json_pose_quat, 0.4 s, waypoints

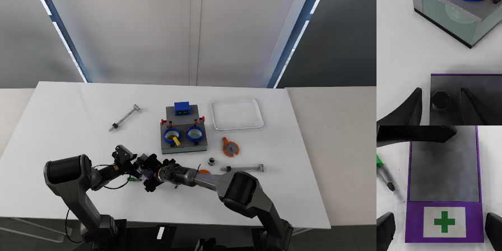R 241 153 28, 29 40 -87, 80 -60 0, 92. L 305 237 41, 65 -50 -57, -61 -79 0, 40. Camera -107 9 960, 55 1 -84, 4 -100 1
{"right": {"position": [0.241, 0.153, 0.028], "rotation": [0.115, -0.864, -0.434, -0.227], "gripper": 0.092}, "left": {"position": [0.305, 0.237, 0.041], "rotation": [0.150, 0.838, -0.285, 0.441], "gripper": 0.040}}

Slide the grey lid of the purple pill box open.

{"right": {"position": [0.245, 0.155, 0.021], "rotation": [0.115, -0.866, -0.431, -0.228], "gripper": 0.085}, "left": {"position": [0.309, 0.236, 0.038], "gripper": 0.026}}
